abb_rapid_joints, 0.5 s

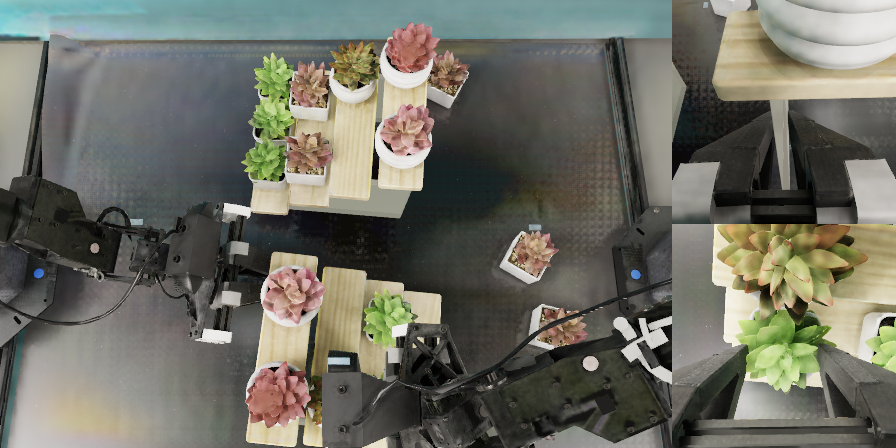R joints 25 9 10 -9 55 28, -161 -52 158, 0 31 -95, 100 2 1, 43. L joints -4 1 59 3 -38 -1, -30 64 122, -8 -92 -39, -100 9 0, 7. Camera -166 21 811, 29 -2 -96, 1 -100 2
T_ROB_R: MoveAbsJ [25.2,8.6,9.9,-9.1,55.2,28.4], vmax, fine, tool0;
T_ROB_R: g_MoveTo 42.7;
T_ROB_L: MoveAbsJ [-3.5,0.5,59.5,3.2,-37.7,-1.3], vmax, fine, tool0;
T_ROB_L: g_MoveTo 7.0;

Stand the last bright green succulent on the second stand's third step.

T_ROB_R: MoveAbsJ [24.9,8.8,10.2,-9.8,53.9,28.3], vmax, fine, tool0;
T_ROB_R: g_MoveTo 0.0;
T_ROB_L: g_MoveTo 0.0;
